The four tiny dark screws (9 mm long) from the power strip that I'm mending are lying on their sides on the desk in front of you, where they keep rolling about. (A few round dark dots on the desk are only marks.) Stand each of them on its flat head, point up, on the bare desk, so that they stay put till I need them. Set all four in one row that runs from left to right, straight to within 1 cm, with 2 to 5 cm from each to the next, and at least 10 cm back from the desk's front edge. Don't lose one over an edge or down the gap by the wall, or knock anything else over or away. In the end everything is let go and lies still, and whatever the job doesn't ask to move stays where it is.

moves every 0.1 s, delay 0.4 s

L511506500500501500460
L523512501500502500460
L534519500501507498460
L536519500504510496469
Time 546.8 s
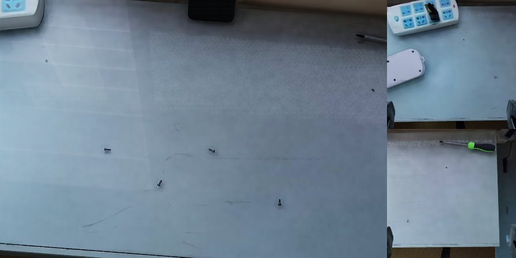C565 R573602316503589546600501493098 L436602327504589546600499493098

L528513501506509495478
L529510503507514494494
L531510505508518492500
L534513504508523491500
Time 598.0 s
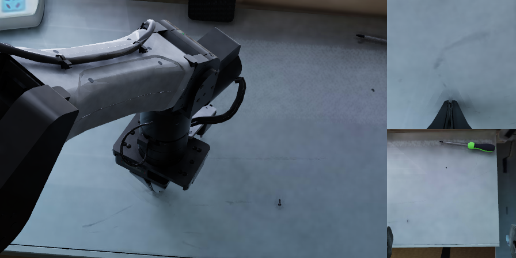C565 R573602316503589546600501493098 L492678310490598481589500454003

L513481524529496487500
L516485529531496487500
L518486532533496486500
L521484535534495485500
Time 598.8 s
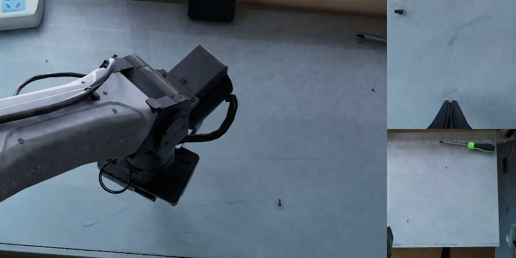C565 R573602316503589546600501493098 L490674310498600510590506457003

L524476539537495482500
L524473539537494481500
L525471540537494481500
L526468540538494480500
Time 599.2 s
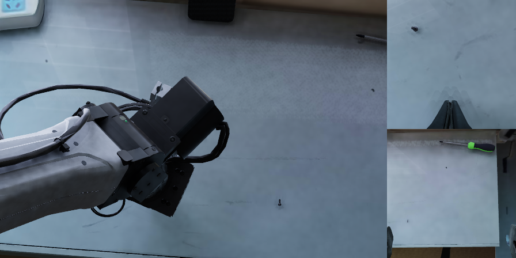C565 R573602316503589546600501493098 L491676313505594532591509460003

L526466540538494479500
L525466539538495479500
L524467539538495479500
L523468538538495480500
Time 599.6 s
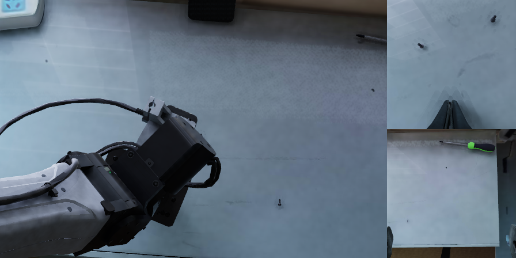C565 R573602316503589546600501493098 L492677317511583554593511465003

L524468537534496481500
L521471534530497483500
L517478528522498486500
L514483521516499488500
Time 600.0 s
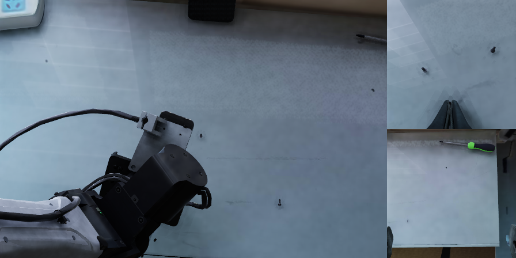C565 R573602316503589546600501493098 L494678322517565574595509471003

L511485515511500491500
L508488510509501493500
L506491507507501494500
L505491506506501495500
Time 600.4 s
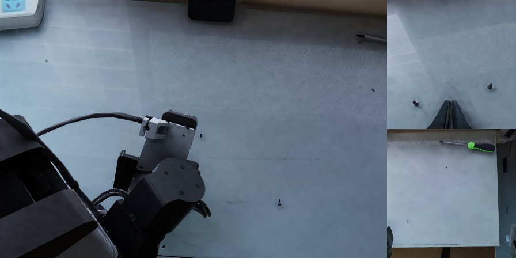C565 R573602316503589546600501493098 L498677328520549585597505474003

L504493505505501496500
L504495504504501497500
L503496503504501497500
L503497502503501498500
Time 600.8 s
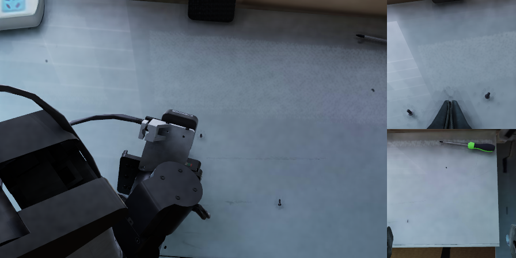C565 R573602316503589546600501493098 L498677329521544587597503475003

L502498502502501498500
L501499502
L501499502
L502500501
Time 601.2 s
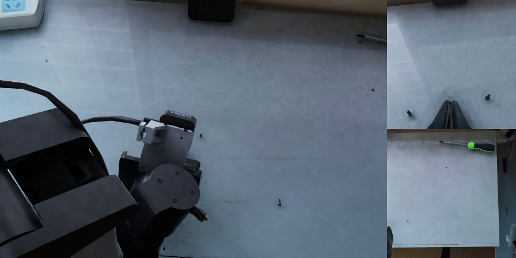C565 R573602316503589546600501493098 L498677329522542588597501475003

L502500501
L501500502
hold
hold
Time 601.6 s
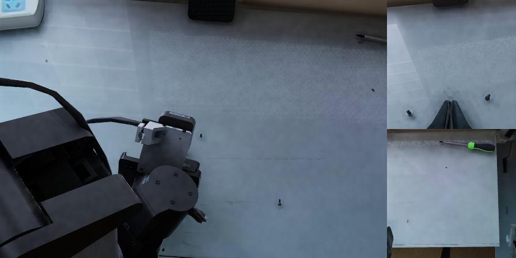C565 R573602316503589546600501493098 L498677329522542588597501475003

hold
L502500501
L502500501
L502500501
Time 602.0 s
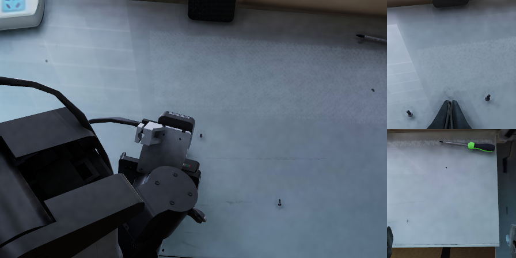C565 R573602316503589546600501493098 L498677329522541588597500475003

hold
L502500501
L502500501501502500515
L502500500501502500515
L501500500500501501509
hold
